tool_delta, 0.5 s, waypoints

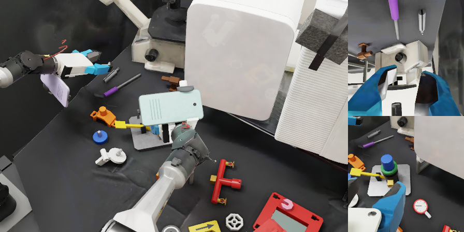R -16 916 716, -13 61 78, 99 0 17, 66. L -234 975 1025, 56 57 60, -70 -6 71, 38. Camera 1119, 0 78 63, 100 0 0

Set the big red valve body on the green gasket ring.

R472527433488500507501 L500500500500500500501
